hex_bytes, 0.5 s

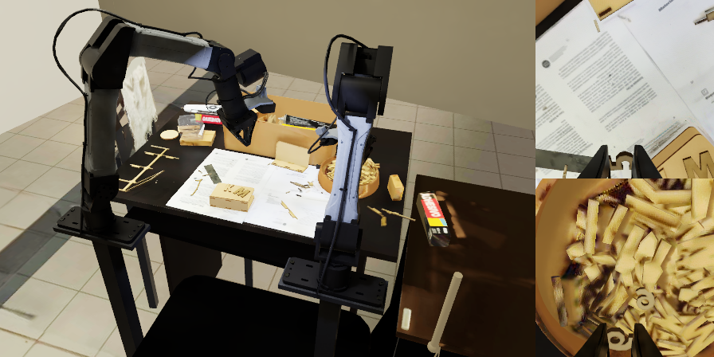R 219 648 961, -1 100 -2, 56 2 83, 15. L -58 587 1018, 23 96 14, 54 0 -84, 15. Camera 712, 0 57 82, 100 0 0

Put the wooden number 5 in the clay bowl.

7FA8138BE800800800E0A805800802800800800E3D
